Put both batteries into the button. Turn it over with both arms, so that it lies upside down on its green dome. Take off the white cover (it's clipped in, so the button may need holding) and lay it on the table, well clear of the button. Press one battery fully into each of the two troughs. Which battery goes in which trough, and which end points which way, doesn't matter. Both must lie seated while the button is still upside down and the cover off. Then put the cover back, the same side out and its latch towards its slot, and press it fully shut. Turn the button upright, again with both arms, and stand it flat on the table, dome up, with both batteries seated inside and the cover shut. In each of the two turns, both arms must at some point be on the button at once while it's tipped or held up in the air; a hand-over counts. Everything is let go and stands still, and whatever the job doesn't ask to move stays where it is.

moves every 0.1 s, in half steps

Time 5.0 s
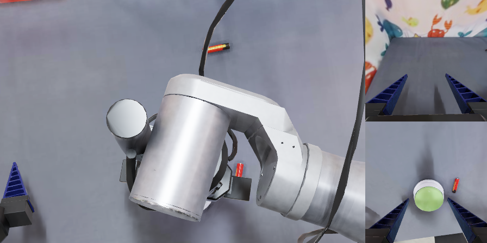C580 R501682260500600499599500486103e560606241 L430666264489559580599499514103e454630146

R503512503
R500512498
R500506498
hold
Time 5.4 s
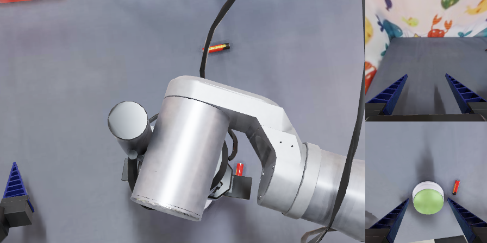C580 R502683260500600500599500486103e561606241 L430666264489559580599499514103e454630146

hold
hold
R500502498500500500462
R500502498500500500462
R498500500500500500476
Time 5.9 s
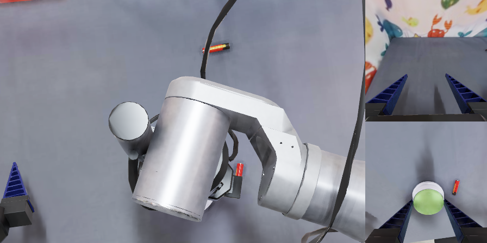C580 R502684260500600500599500486077e561606241 L430666264489559580599499514103e454630146

R498500500500500500490
R498500500500500502490
R500500500500500502490
R498470501500502506490 L509496498499500487500
R495440503503504511490 L519490497500500475500
